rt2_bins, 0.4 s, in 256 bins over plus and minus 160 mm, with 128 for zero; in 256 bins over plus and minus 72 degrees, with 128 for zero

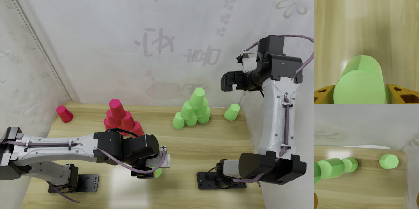R 276 -349 308, 48 1 -88, 2 -100 0, 94. L 33 -24 147, 1 -46 -89, -100 2 -2, 44. Camera -155 -40 860, 54 -1 -84, -2 -100 0

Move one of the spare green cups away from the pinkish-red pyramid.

0 128 128 128 128 128 128 0 114 119 98 131 129 121 140
